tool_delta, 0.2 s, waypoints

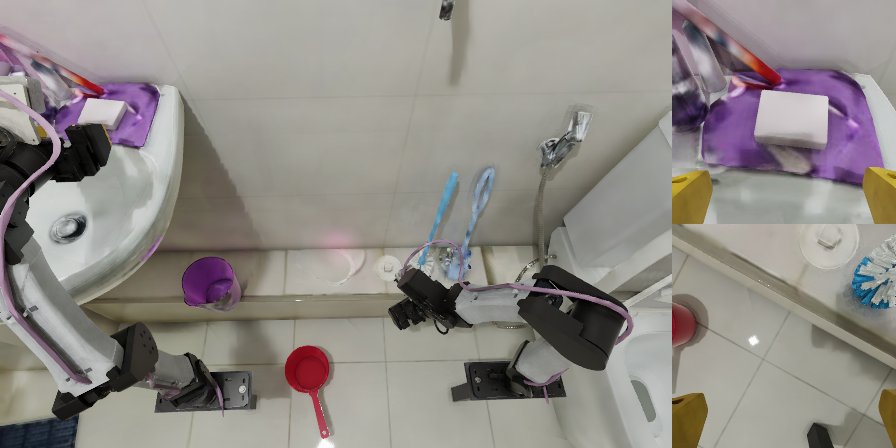R 186 982 283, -18 93 32, 86 -1 51, 90. L -396 427 377, -3 42 91, 100 -1 4, 77. Camera 1185, -1 88 47, 100 1 0

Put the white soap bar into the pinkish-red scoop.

R508514478506495490501 L500500500500500500499
